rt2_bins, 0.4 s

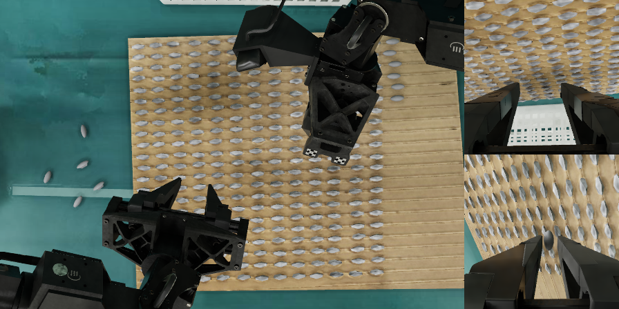R 51 -78 91, -46 13 -88, 85 -23 -48, 6. L -23 79 90, 49 -9 -87, 16 99 -1, 29. Camera -5 10 686, 5 3 -100, 1 -100 -3

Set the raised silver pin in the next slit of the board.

0 144 96 116 120 99 151 242 135 161 118 129 135 165 127
